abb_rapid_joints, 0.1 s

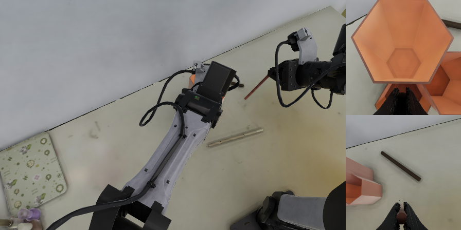R joints -46 83 65 -46 -36 -26, 304 -400 168, 68 15 -72, -10 -95 -29, 6. L joints -56 132 112 -37 -14 -20, 364 -223 86, 51 -30 -81, -52 -85 -1, 9. Camera 104 -2 700, 37 -19 -91, -46 -89 0
T_ROB_R: MoveAbsJ [-46.2,83.1,65.3,-45.8,-36.3,-25.6], vmax, fine, tool0;
T_ROB_R: g_MoveTo 6.4;
T_ROB_L: MoveAbsJ [-55.6,132.0,112.4,-36.6,-14.4,-19.7], vmax, fine, tool0;
T_ROB_L: g_MoveTo 9.2;

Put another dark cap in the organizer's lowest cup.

T_ROB_R: g_MoveTo 0.0;
T_ROB_L: MoveAbsJ [-55.5,132.0,111.5,-35.5,-14.4,-19.9], vmax, fine, tool0;
T_ROB_L: g_MoveTo 0.0;
